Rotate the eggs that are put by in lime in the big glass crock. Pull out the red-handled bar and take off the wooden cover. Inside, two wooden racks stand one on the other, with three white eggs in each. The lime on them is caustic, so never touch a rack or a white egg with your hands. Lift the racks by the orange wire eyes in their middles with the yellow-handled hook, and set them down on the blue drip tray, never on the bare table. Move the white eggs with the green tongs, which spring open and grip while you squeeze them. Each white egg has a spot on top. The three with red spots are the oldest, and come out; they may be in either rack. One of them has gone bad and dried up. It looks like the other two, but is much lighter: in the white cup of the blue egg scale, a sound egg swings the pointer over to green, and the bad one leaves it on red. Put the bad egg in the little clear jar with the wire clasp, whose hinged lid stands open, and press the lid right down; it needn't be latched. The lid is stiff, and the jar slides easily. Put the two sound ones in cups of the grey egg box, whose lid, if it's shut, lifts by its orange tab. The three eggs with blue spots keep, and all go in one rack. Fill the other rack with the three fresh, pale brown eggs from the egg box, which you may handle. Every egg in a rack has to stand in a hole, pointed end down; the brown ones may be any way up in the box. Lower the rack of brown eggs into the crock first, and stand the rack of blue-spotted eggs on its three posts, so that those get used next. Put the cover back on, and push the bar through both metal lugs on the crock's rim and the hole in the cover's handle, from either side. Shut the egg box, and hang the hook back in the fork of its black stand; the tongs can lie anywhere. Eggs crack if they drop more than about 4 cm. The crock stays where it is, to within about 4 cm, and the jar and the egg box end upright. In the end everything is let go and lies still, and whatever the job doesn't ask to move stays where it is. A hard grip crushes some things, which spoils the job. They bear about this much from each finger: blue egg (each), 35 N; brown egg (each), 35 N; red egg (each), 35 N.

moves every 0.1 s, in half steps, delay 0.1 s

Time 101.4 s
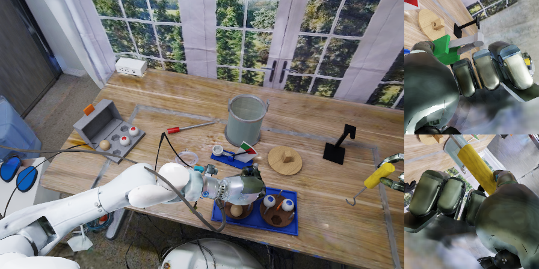C554 R615647326409533525472498404021e615639204 L539679340541546579590492458031e405645287

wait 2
L502510500500500502490
L502522498503502506490
L503536495
L503544495
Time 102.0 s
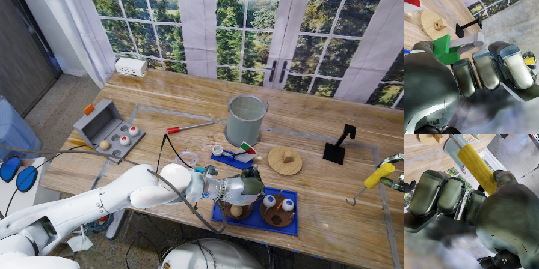C554 R615647326409533525472498404021e615639204 L539681340540545580590494458031e405645287

L503544493
L502542491
L503530493
L501522494
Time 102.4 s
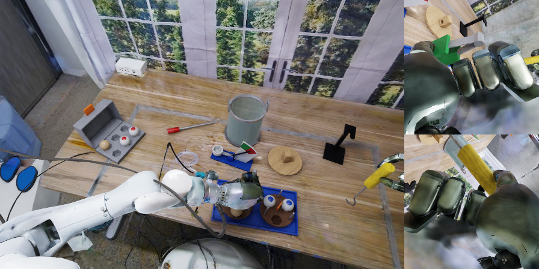C554 R615647326409533525472498404021e615639204 L539689340541545580590495457031e406647286

L501512494500500502515
L499508496500500502515
L500504498498500500512
hold
